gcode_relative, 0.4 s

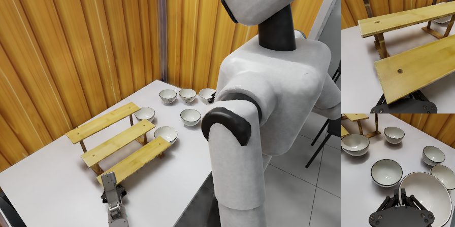R 282 -325 138, 72 48 -49, 63 -76 18, 7. L 370 294 32, 80 -47 -37, -50 -86 0, 15. Camera -71 493 734, 47 -63 -62, -80 -60 0

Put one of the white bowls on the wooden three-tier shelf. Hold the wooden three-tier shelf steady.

T1 G91 G1 X0.7 Y34.1 Z9.4 A-0.1 B0.2 C2.2 S0.0
T2 G91 G1 X0.0 Y0.0 Z0.0 A0.0 B0.0 C0.0 S0.2
